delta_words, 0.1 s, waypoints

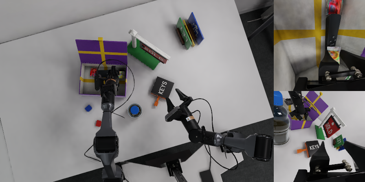R 158 1274 111, -42 39 82, 61 -55 57, 61. L -123 1425 232, 6 88 48, 5 -48 88, 40. Camera 1470, -1 99 10, 100 1 0

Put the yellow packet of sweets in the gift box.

R left 1 tipaway 0 open 1 L left 2 up 12 away 4 tipaway 1 cw 1 tipleft 1 close 11
